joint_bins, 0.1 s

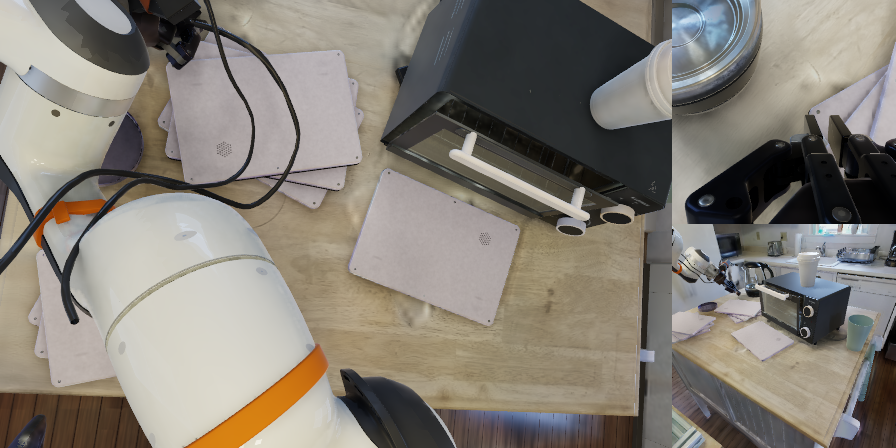R joints 26 64 0 -57 -48 116 -71, 780 209 60, 36 -57 -74, -85 -52 -1, 14. Camera 454 202 735, 7 -26 -96, -3 -97 26

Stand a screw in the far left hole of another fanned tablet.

128 128 127 128 129 128 128 42
